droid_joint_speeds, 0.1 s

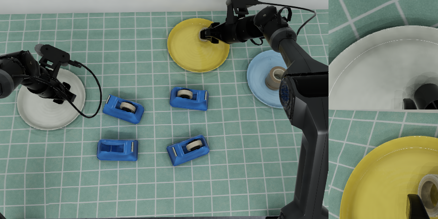R joints 2 136 -103 49 46 -43, 537 -168 44, 41 53 -74, 29 -85 -45, 32. L joints -2 105 -62 -16 38 35, 366 249 36, 22 -10 -97, -44 -90 0, 41. Camera -1 0 858, 35 -3 -93, -3 -100 3

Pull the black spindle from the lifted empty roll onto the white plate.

[0.04, -0.27, 0.17, -0.08, 0.02, -0.03, 0.68, -0.07, -0.34, 0.27, 0.09, -0.30, -0.58, 0.58]
